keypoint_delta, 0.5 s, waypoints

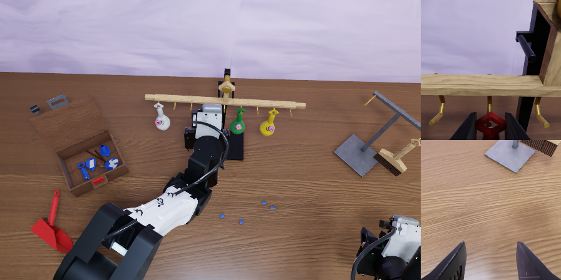R 360 665 132, 16 62 77, 98 0 -21, 38. L 7 640 420, 4 12 99, 100 1 -4, 24. Camera 849, 2 88 47, 100 -2 0

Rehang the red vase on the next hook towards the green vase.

R501502499494497503503497501 L499509512494501499506500499
